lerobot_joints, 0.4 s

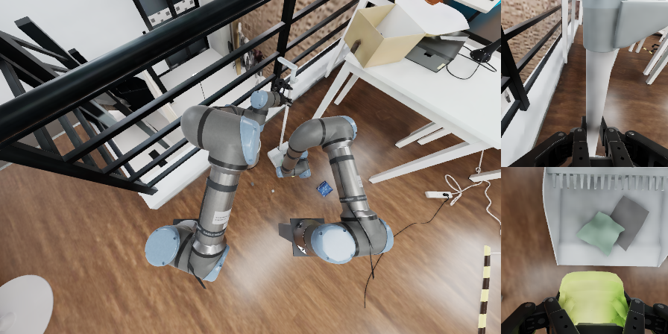R joints -83 -175 -101 6 90 -25, 489 -354 108, -1 0 -100, 52 -85 0, 72. L joints -109 -147 -79 7 64 9, 752 -242 613, 52 -64 -56, -70 -70 14, 21. Camera 78 -7 1322, 33 0 -94, -1 -100 0
{"right_j1.pos": -82.9, "right_j2.pos": -174.8, "right_j3.pos": -101.5, "right_j4.pos": 6.1, "right_j5.pos": 90.1, "right_j6.pos": -24.8, "right_grip.pos": 82, "left_j1.pos": -108.7, "left_j2.pos": -146.7, "left_j3.pos": -78.9, "left_j4.pos": 6.7, "left_j5.pos": 64.2, "left_j6.pos": 9.2, "left_grip.pos": 23}

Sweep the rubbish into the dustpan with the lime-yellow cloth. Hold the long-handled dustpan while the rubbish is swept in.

{"right_j1.pos": -85.3, "right_j2.pos": -174.9, "right_j3.pos": -101.3, "right_j4.pos": 6.1, "right_j5.pos": 90.1, "right_j6.pos": -27.4, "right_grip.pos": 70, "left_j1.pos": -108.7, "left_j2.pos": -146.7, "left_j3.pos": -78.9, "left_j4.pos": 6.7, "left_j5.pos": 64.2, "left_j6.pos": 9.2, "left_grip.pos": 0}
